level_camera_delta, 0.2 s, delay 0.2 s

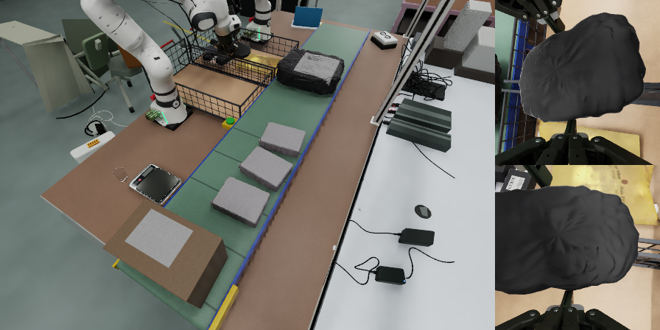R -101 645 1247, 17 93 31, 93 -5 -36, 0. L -76 626 1397, 31 84 -45, -80 48 35, 0. Camera 872, -1 80 60, 100 1 0

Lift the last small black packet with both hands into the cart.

R467498614505507501500 L474495598501508502499
